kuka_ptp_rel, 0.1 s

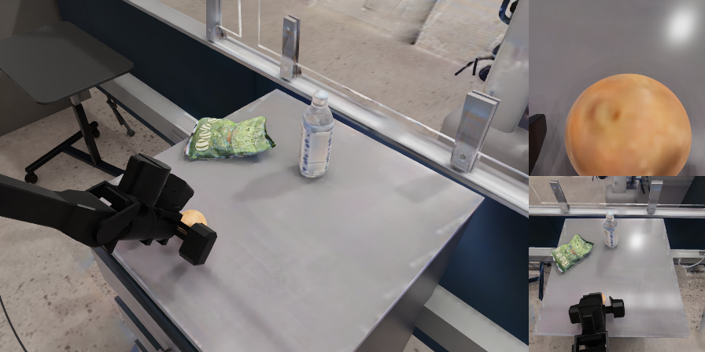R joints 7 108 53 9 0 0, 454 57 30, 69 9 -72, 12 -99 -1, 86. Camera 182 -400 649, 52 50 -69, 70 -72 0

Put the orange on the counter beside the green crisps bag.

PTP_REL {A1 -0.04, A2 0.61, A3 0.18, A4 0.40, A5 -0.10, A6 0.08}
GRIP(83.8)
